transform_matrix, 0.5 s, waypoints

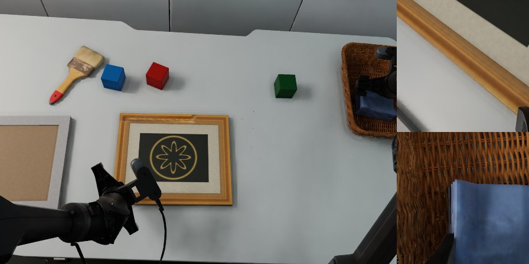R 499 -552 66, 33 -23 -91, -20 -96 17, 99. L 210 141 60, 46 11 -88, -75 -49 -45, 0. Camera 3 1 852, 42 -5 -91, 0 -100 6
right matrix: 0.921 -0.202 0.333 0.499 -0.129 -0.965 -0.228 -0.552 0.367 0.167 -0.915 0.066; gripper: 0.099
left matrix: 0.484 -0.746 0.457 0.210 -0.863 -0.494 0.107 0.141 0.146 -0.446 -0.883 0.060; gripper: 0.000

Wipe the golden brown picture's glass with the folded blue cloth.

right matrix: 0.905 -0.217 0.365 0.497 -0.203 -0.976 -0.077 -0.554 0.373 -0.004 -0.928 0.041; gripper: 0.100
